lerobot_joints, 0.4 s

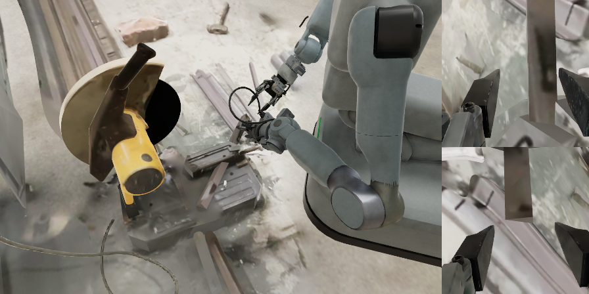R joints -55 24 -47 105 -10 -6 14, 285 -159 121, 55 51 -66, 80 -8 60, 52. L joints 75 -55 17 -106 50 16 18, 304 -13 131, 54 -52 -66, -74 9 -67, 48. Camera 148 873 1096, 17 -63 -76, -97 -26 0
{"right_j1.pos": -54.8, "right_j2.pos": 23.7, "right_j3.pos": -46.9, "right_j4.pos": 104.6, "right_j5.pos": -10.2, "right_j6.pos": -6.3, "right_j7.pos": 13.6, "right_grip.pos": 51, "left_j1.pos": 75.5, "left_j2.pos": -55.4, "left_j3.pos": 16.6, "left_j4.pos": -106.2, "left_j5.pos": 50.1, "left_j6.pos": 16.1, "left_j7.pos": 18.4, "left_grip.pos": 47}

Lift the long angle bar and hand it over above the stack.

{"right_j1.pos": -60.2, "right_j2.pos": 27.0, "right_j3.pos": -45.4, "right_j4.pos": 104.9, "right_j5.pos": -16.1, "right_j6.pos": -10.5, "right_j7.pos": 18.7, "right_grip.pos": 51, "left_j1.pos": 75.5, "left_j2.pos": -55.4, "left_j3.pos": 16.6, "left_j4.pos": -106.2, "left_j5.pos": 50.1, "left_j6.pos": 16.1, "left_j7.pos": 18.4, "left_grip.pos": 48}
